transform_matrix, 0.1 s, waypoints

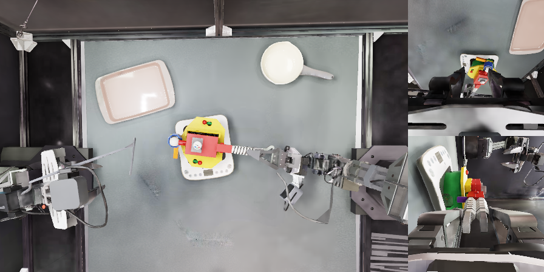R 90 -82 105, 13 99 1, 1 -1 100, 39. L 44 254 238, 8 -50 -86, 99 17 -1, 36. Camera 149 -1 773, -3 6 -100, 0 -100 -6
right matrix: -0.992 0.007 0.126 0.090 0.125 -0.011 0.992 -0.082 0.008 1.000 0.010 0.105; gripper: 0.039
left matrix: -0.153 0.985 0.076 0.044 0.847 0.170 -0.504 0.254 -0.509 -0.013 -0.861 0.238; gripper: 0.036

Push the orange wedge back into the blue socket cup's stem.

right matrix: -0.992 0.018 0.124 0.089 0.125 0.069 0.990 -0.080 0.009 0.997 -0.071 0.120; gripper: 0.000
left matrix: -0.153 0.985 0.074 0.044 0.846 0.169 -0.506 0.254 -0.511 -0.014 -0.860 0.238; gripper: 0.037
